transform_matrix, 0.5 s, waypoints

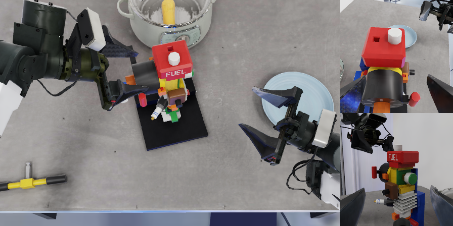R 280 -159 270, 42 88 21, 91 -42 -2, 79. L 336 61 328, 19 -83 -53, -97 -25 4, 76. Camera 2 6 878, 41 -1 -91, -2 -100 0
right matrix: -0.072 0.907 0.416 0.280 -0.200 -0.422 0.884 -0.159 0.977 -0.020 0.212 0.270; gripper: 0.079
left matrix: 0.168 -0.967 0.191 0.336 -0.503 -0.251 -0.827 0.061 0.848 0.042 -0.528 0.328; gripper: 0.076

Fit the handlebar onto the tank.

right matrix: -0.071 0.907 0.416 0.280 -0.201 -0.422 0.884 -0.159 0.977 -0.021 0.212 0.270; gripper: 0.080
left matrix: 0.301 -0.941 0.153 0.273 -0.659 -0.321 -0.680 0.098 0.689 0.104 -0.717 0.263; gripper: 0.040
